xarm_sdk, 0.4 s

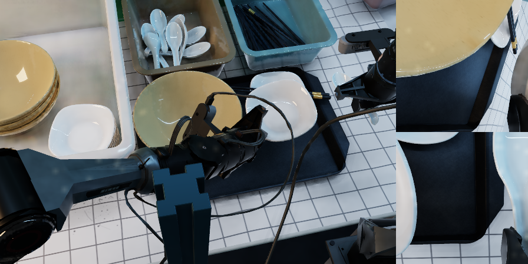R 232 -336 156, 19 -1 -98, -3 -100 1, 13. L 228 -143 121, 47 -65 -60, 33 -50 80, 6. Camera -148 48 763, 53 -11 -84, -20 -98 0
right.set_servo_cartesian([232.4, -336.2, 155.9, 179.6, -10.9, -1.5])
right.set_gripper_position(113)
left.set_servo_cartesian([227.6, -143.0, 120.7, 126.7, -1.2, 35.5])
left.set_gripper_position(49)

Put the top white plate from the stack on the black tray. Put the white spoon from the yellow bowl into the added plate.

right.set_servo_cartesian([234.1, -336.2, 154.7, 179.5, -11.2, -1.5])
right.set_gripper_position(0)
left.set_servo_cartesian([186.8, -175.4, 73.7, 129.4, -2.0, 47.4])
left.set_gripper_position(0)
